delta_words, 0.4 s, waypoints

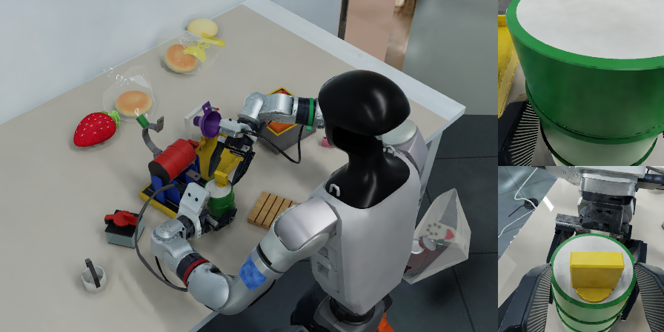R -55 952 897, -41 40 -82, -89 2 45, 50. L -61 1026 883, 65 22 73, 75 -3 -66, 65. Camera 1089, 0 72 70, 100 0 0

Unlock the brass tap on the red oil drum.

R right 15 up 23 away 35 tipnear 4 cw 3 tipright 2 L right 0 close 13
